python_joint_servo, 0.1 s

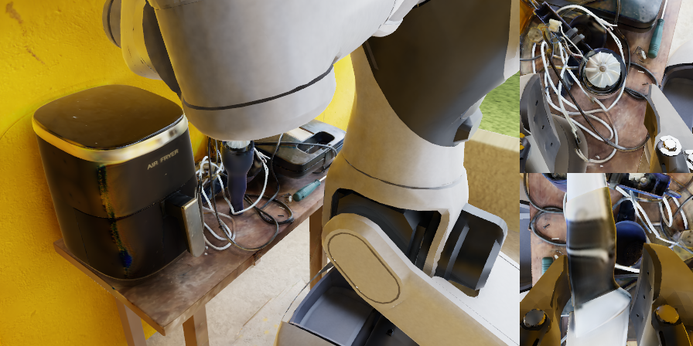R joints -47 -53 50 -112 -13 -29 83, 376 -27 328, 5 68 -73, 100 -8 0, 38. L joints 147 -12 -132 -130 22 -41 -19, 304 187 376, 26 -81 -53, -95 -30 -1, 56. Camera -204 737 619, 52 -68 -52, -80 -61 0
right.servo_j([-0.828, -0.916, 0.875, -1.950, -0.222, -0.512, 1.443])
right.gripper.move(0.038)
left.servo_j([2.574, -0.206, -2.312, -2.270, 0.382, -0.720, -0.336])
left.gripper.move(0.056)

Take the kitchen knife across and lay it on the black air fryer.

right.servo_j([-0.756, -0.997, 0.806, -1.891, -0.178, -0.567, 1.472])
right.gripper.move(0.000)
left.gripper.move(0.055)
